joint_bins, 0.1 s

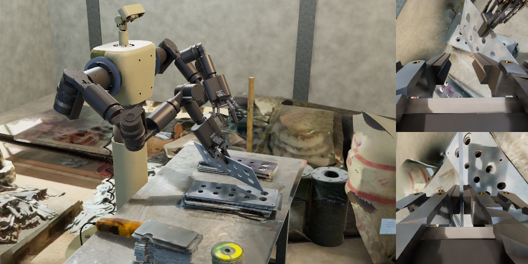R joints -25 70 32 -99 54 85 99, 493 -110 191, 41 34 -85, -45 -73 -51, 4. L joints -139 -108 153 -108 -18 114 -18, 467 24 299, 48 -32 -81, -81 -52 -27, 38. Camera 948 -1674 900, -32 88 -34, 94 34 0

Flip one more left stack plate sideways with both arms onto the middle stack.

123 117 130 127 136 116 113 0 128 128 128 128 128 128 128 131
